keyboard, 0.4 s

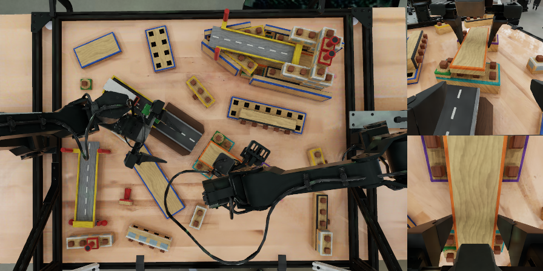R 92 793 -85, -5 100 2, -55 -1 -84, 63. L -89 742 -11, 84 35 -42, -43 -4 -90, 79. Camera 851, 0 100 2, 100 0 0

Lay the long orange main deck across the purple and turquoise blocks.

R> a1 f4 w1 k1 l2 x41
